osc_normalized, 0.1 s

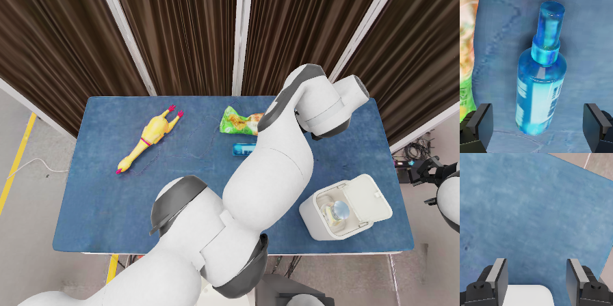R 331 -514 253, 4 -8 -100, -93 -37 0, 40. L 542 -154 94, -6 57 -82, -100 -10 1, 60. Camera 182 -20 854, 38 0 -93, 1 -100 1

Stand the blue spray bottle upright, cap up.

[0.000, 0.000, 0.000, 0.000, 0.000, 0.000, 0.06, 0.000, 0.000, 0.000, 0.000, 0.000, 0.000, -0.41]
